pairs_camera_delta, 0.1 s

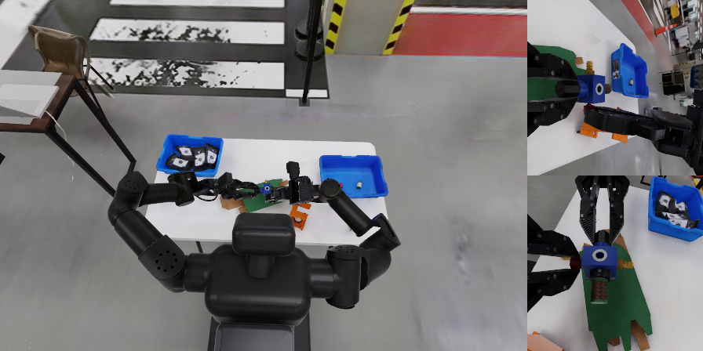R 25 107 1276, -53 22 82, 85 11 51, 18. L -34 71 1296, 89 9 46, 10 91 -39, 25. Camera 1323, -1 -50 -86

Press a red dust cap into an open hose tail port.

R: position x=+0 y=-8 z=+2 rotation rx=+0.0 ry=+0.2 rz=+0.3 grip=-18 | L: position x=+2 y=+1 z=-1 rotation rx=-0.2 ry=+0.2 rz=+0.2 grip=-25
